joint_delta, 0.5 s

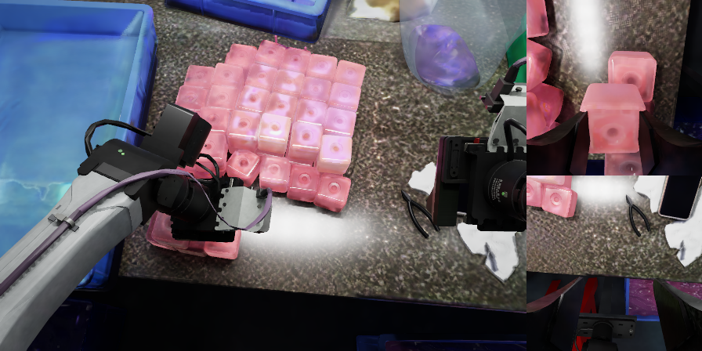R joints -8 77 88 -70 -6 -9, 280 -259 250, 51 2 -86, 5 -100 0, 72. L joints -20 91 68 -56 25 73, 277 85 103, 3 -46 -89, -99 8 -7, 43. Camera 111 -11 705, 38 2 -92, 6 -100 0

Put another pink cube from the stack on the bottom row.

R500500500500500500499 L501506496466521514493
